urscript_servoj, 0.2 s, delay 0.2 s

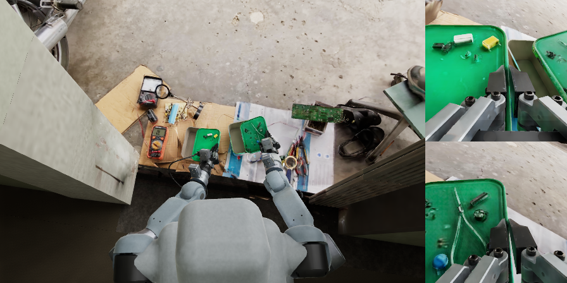R joints -67 66 5 77 4 -3 18, 536 -265 129, 91 -4 -41, 14 -90 40, 5. L joints 62 -72 16 -77 -45 -9 -13, 482 -20 126, 83 -38 -41, -21 -89 41, 5. Camera 29 10 1578, 31 -1 -95, -5 -100 -1
servoj([-1.1781, 1.1458, 0.0952, 1.3424, 0.0751, -0.0599, 0.3092]) # right
rq_move(243) # right
servoj([1.0863, -1.2630, 0.2722, -1.3442, -0.7899, -0.1500, -0.2300]) # left
rq_move(243) # left

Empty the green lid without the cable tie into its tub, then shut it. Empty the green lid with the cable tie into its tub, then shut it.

servoj([-1.1795, 1.1368, 0.0472, 1.3954, -0.0669, -0.1610, 0.4226]) # right
rq_move(255) # right
servoj([1.1210, -1.2355, 0.2154, -1.3947, -0.9515, -0.1432, -0.0971]) # left
rq_move(255) # left
